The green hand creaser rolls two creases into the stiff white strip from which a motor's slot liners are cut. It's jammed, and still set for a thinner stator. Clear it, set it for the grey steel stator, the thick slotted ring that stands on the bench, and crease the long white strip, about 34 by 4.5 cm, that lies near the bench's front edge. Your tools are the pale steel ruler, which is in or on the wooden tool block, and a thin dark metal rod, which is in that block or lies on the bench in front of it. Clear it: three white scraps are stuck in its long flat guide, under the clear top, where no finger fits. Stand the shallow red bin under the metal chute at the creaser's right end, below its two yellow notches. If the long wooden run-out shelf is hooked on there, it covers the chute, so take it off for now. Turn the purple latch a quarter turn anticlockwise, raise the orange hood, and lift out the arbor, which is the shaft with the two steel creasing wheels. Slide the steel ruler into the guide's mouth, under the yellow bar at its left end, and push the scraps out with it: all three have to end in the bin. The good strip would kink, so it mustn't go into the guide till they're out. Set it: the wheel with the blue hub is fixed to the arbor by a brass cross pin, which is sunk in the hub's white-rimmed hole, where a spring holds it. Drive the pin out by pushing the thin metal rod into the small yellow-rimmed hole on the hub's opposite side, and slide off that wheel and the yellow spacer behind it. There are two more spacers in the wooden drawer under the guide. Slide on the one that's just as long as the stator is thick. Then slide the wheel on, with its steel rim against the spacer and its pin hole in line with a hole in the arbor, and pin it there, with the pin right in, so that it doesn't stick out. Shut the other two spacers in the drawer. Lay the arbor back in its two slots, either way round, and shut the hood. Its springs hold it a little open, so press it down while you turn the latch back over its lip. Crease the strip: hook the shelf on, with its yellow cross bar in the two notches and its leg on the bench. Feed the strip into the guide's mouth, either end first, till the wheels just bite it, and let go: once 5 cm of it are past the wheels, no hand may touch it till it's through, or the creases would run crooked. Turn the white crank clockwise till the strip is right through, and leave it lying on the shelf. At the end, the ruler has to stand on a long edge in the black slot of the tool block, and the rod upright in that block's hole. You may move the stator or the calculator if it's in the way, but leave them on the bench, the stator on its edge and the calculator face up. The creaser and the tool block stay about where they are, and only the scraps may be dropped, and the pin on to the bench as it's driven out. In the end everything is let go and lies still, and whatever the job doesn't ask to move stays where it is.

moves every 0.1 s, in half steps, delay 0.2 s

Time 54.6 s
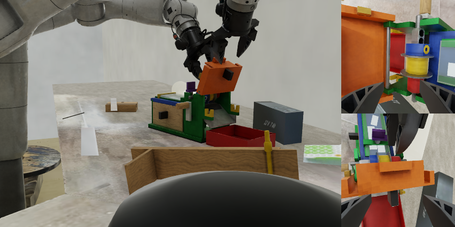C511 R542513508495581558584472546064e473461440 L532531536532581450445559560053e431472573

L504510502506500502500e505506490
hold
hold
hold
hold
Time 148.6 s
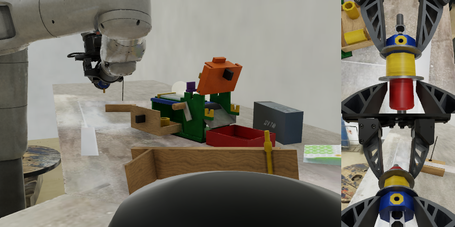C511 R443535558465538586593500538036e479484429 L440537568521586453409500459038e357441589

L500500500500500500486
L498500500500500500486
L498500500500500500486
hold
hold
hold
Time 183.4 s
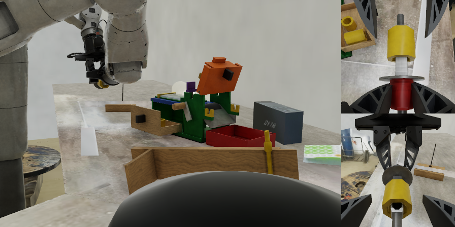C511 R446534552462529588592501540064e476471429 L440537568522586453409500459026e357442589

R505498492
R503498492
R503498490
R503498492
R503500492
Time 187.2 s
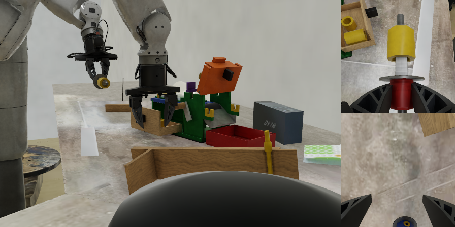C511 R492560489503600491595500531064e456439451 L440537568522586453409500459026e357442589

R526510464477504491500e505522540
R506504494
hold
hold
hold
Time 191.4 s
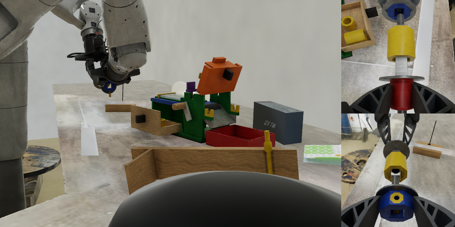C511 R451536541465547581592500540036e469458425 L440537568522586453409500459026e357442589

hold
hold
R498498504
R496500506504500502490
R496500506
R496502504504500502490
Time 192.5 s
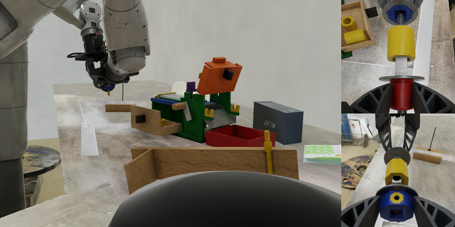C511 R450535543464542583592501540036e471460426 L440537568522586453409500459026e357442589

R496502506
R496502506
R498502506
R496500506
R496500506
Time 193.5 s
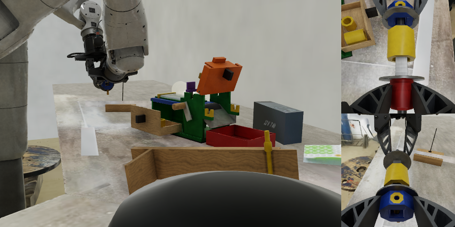C511 R448535546464542583592501540036e471460428 L440537568522586453409500459026e357442589

R496502506
R496502506
R498500506
R498500506
R496502506
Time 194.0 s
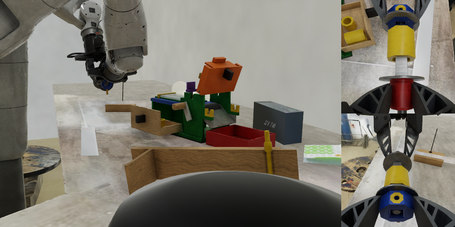C511 R448535547464542583592501540036e472460430 L440537568522586453409500459026e357442589

R496502506
R496502506
R496502506
R496502506
R496500506
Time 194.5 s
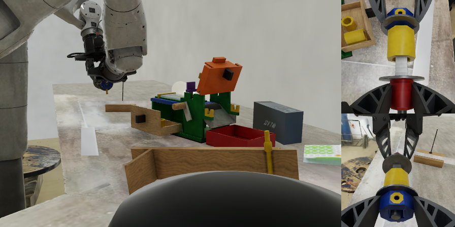C511 R447535549464542583592501540036e472460431 L440537568522586453409500459026e357442589

R496500506
R496502506
R496502506
R496500506
R496500506
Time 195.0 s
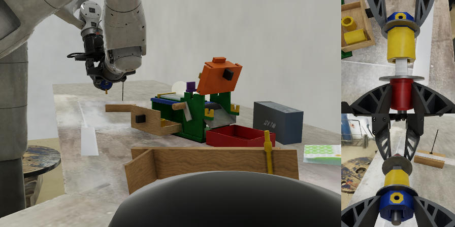C511 R447535550464542583592501540036e472460433 L440537568522586453409500459026e357442589

R496500506
R497500508
R497500508
R496500506
R496500506
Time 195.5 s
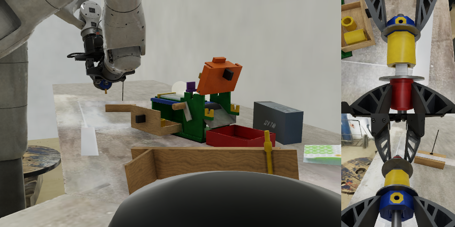C511 R446535552464543583592501540036e472460434 L440537568522586453409500459026e357442589

R496500506
R497500508
R499500508
R496500506
R496500506
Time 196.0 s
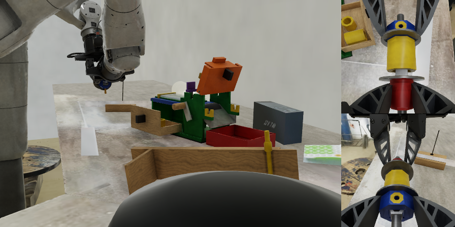C511 R445535553464543583592501540036e473460436 L440537568522586453409500459026e357442589

R496500506
R497500508
R497500508
R496500506
R496500506
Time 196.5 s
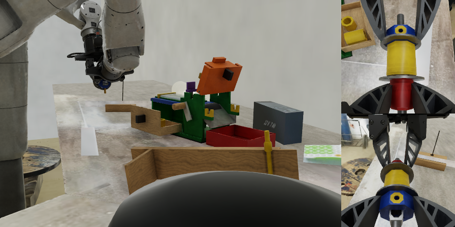C511 R445535555464543583592501540036e473460437 L440537568522586453409500459026e357441589

R498500504
hold
hold
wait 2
R498500502500500500518
R498500502500500500518
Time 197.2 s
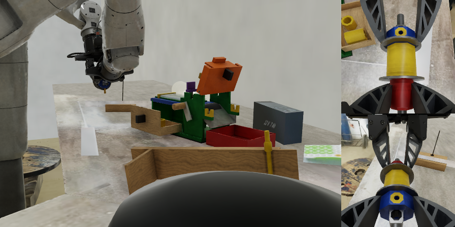C511 R445535555464543583592501540036e473460438 L440537568521586453409500459026e357441589

R498500500500500500514
hold
hold
hold
hold
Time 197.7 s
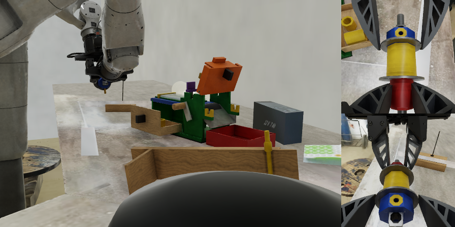C511 R444535556464543583592501540053e473460438 L440537568521586453409500459026e357441589

R505496490
R509490481
R514488475
R512490473
R512490473
R512490473
R514490475
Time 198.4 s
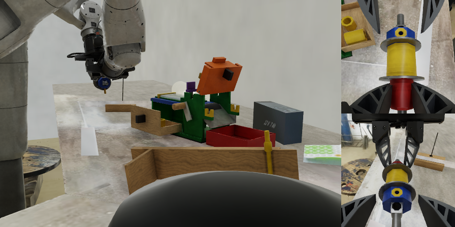C511 R446532551464542583592501540053e472459432 L440537568521586453409500459026e357441589

R514490475
R512488473
R512488473
R527474478510492505500
R543460481519484513500
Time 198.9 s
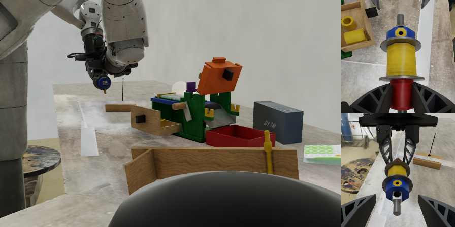C511 R449529545464542583592501540053e470459425 L440537568521586453409500459026e357441589

R559458482523484513500
R559454482525484510500
R559452482525482508500
R561448484526482506500
R542470493516492501500
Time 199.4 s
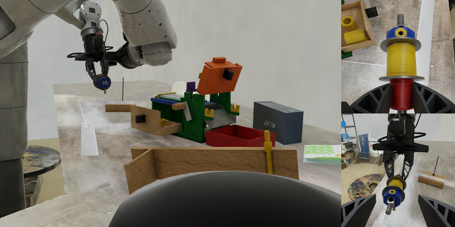C511 R458518539447523581584501555053e471465420 L440537568521586453409500459026e357441589

R518494499
hold
hold
R514500497502498500500e504508506
R545500485508492499500e513526513
R569504475514490497500e519538519
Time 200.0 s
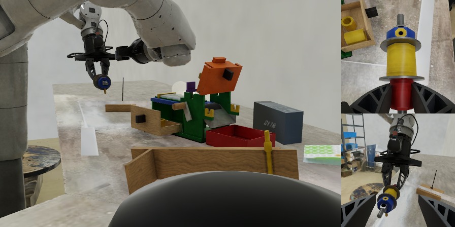C511 R465513537442514580580496559053e473469421 L440537568521586453409500459026e357441589

R563508480510494497500e515534515
R532506492e509518509
R508502499
hold
hold
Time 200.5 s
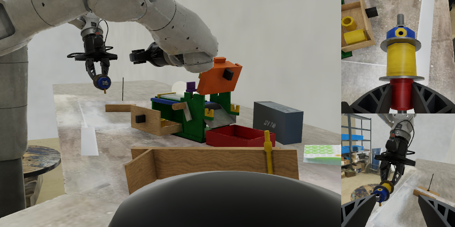C511 R476513533437510577577491563053e476475423 L440537568521586453409500459026e357442590

hold
L509502489494500496490e503506508
L530500464477502484490e504526526
L554494438458500471490e505552546
L571482425441494460490e504576560
L578462431431486455490e500594562
L573448457429478455490e494600555
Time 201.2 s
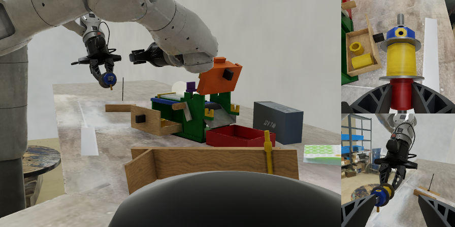C511 R476514533437510577577491564053e476475424 L448535559534569436409507459026e357449595

L565444486435472458490e489596543
L547456509448472469490e488580529
L527474512465480484490e491552515
L511494509486492495490e496522506
L502500502
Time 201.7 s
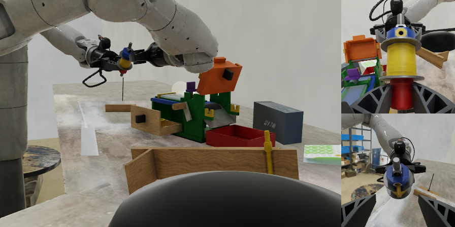C511 R476514533437510577577491564053e476475424 L464522552564512424423511437026e356469606

hold
hold
hold
R498500502502500500464
R498500504502500500464
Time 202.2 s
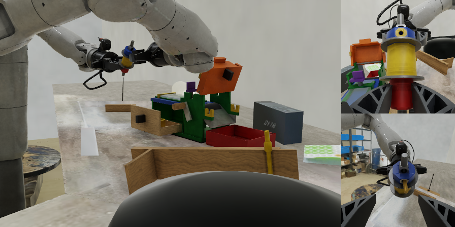C511 R476514533437510577577491564053e476475424 L465522553565509425424509435026e355472607

R496502506500500500477
R496500506500500500495
R496502506
R496502506
R496502506
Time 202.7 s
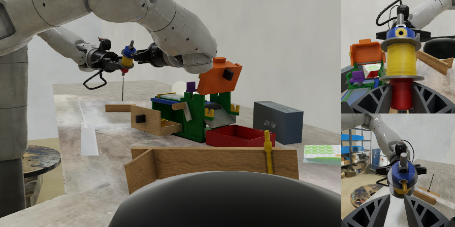C511 R475514534437509577577491564019e476475424 L465522553565508425424509435026e355472607

R496500504
R494502504
R494502506
R494502506
R496502504
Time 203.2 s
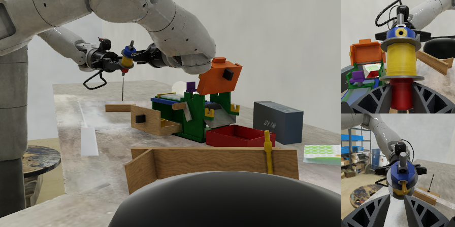C511 R474514535437509577577491563019e476475425 L465522553565508425424509435026e355472607

R496502504
R496502506
R494502506
R494502504
R494502504
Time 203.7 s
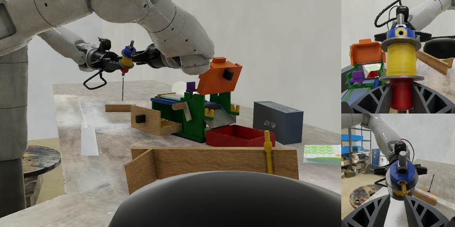C511 R474515537437509577577491563019e476475426 L465522553565508425424509435026e355472607

R496502506
R496502506502500500500
R496502504
R496502504
R494500504
